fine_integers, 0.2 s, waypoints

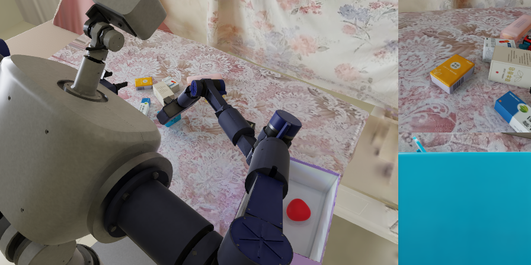R 447 214 31, 5 54 -84, 100 -9 0, 81. L 385 426 134, 95 0 -32, 0 -100 0, 82. Camera -126 -449 946, 48 43 -76, 66 -75 -1
44734,21425,3122,-19856,-18248,-5868,8108,38550,42557,13381,-25500,-21,-18302,8200

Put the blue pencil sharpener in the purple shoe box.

44727,21429,3118,-19846,-18273,-5850,7607,38539,42547,13371,-25505,-31,-18302,8200
